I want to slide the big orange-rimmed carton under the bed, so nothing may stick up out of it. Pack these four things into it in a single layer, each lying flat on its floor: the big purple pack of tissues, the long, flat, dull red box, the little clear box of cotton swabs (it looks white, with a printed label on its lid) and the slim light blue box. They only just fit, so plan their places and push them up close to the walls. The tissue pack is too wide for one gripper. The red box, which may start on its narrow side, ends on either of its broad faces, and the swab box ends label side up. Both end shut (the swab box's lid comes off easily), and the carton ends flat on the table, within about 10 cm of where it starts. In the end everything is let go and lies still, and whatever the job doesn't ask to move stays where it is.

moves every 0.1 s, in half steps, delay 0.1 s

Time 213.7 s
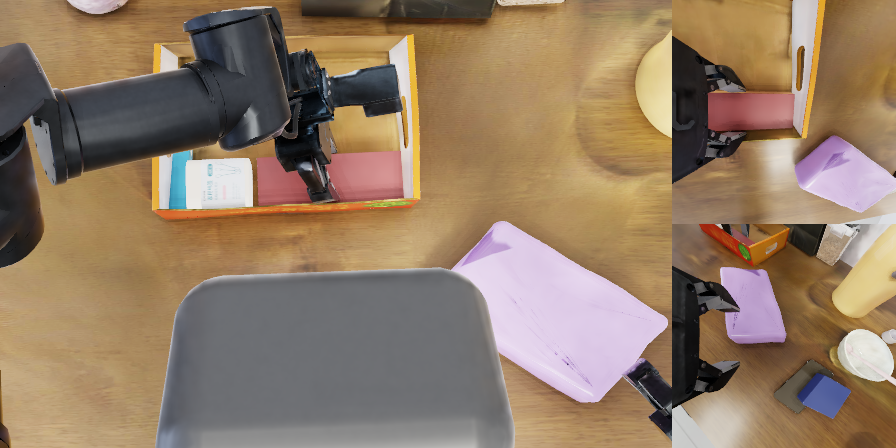C578 R585737256492591540565536433077e589639165 L495754322528593476505474404064e427660292

R493506509 L524440501501490494500
R491508509 L543458490503482490500
R491510511 L558474482504476487500
R491510511 L566492467502474484500
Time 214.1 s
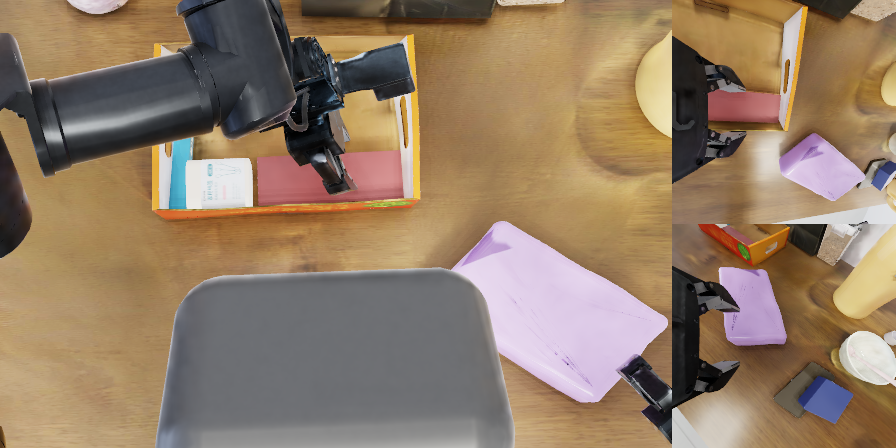C578 R584739257492591540565535433077e590641166 L504745320538591484518475405064e425662290

R490510514 L568496466502472484500
R493508509 L545500474499482490500
R491508509502498500500 L549498473500482488500
R491510511 L559498476504474485500
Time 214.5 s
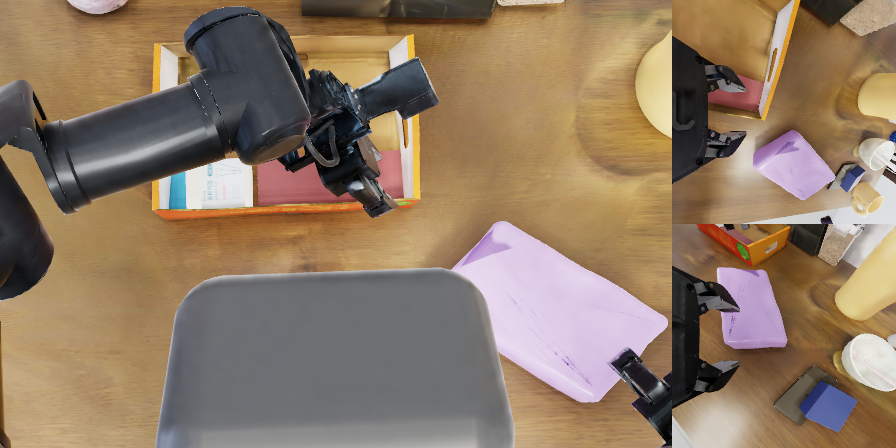C578 R582741259492591541565535433077e590644167 L513745317546589492530476408064e426670285

R491508509 L547498471498484488500
R493508509 L547498471498484488505
R491510511 L559498476502474488505
R493506509 L549500471498482488500
